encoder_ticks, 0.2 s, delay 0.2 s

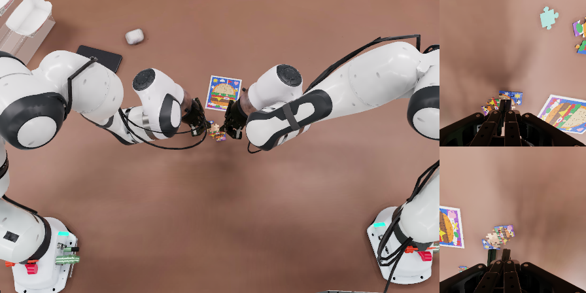R joints 18 25 37 -134 22 174 118, 321 -14 76, -2 42 -91, -100 -3 1, 0. L joints -30 31 -27 -129 -47 176 -95, 355 40 29, 1 -42 -91, 100 3 0, 0. Camera -187 17 1302, 34 -1 -94, -3 -100 0
2255,2328,2471,523,2303,4024,3388,0,1708,2399,1744,585,1516,4050,968,0

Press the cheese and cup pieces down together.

2255,2328,2471,523,2303,4024,3388,0,1708,2403,1742,588,1501,4050,978,0
